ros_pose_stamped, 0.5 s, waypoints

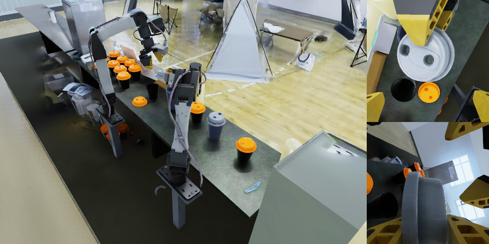R 284 128 223, -29 96 -1, 31 11 94, 30. L 254 188 278, 13 -27 -95, -90 -43 0, 93. Camera -426 -849 852, 51 60 -62, 77 -64 0
right_pose: {position: {x: 0.2839, y: 0.1282, z: 0.2230}, orientation: {x: -0.015, y: -0.712, z: -0.666, w: 0.220}}
right_gripper: {position: 0.0296}
left_pose: {position: {x: 0.2536, y: 0.1876, z: 0.2777}, orientation: {x: 0.836, y: -0.527, z: 0.129, w: 0.082}}
left_gripper: {position: 0.0934}

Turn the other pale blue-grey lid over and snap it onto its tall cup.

right_pose: {position: {x: 0.2800, y: 0.1265, z: 0.2259}, orientation: {x: 0.102, y: -0.704, z: -0.693, w: 0.119}}
right_gripper: {position: 0.0271}
left_pose: {position: {x: 0.2563, y: 0.1836, z: 0.2681}, orientation: {x: 0.837, y: -0.526, z: 0.126, w: 0.082}}
left_gripper: {position: 0.0940}
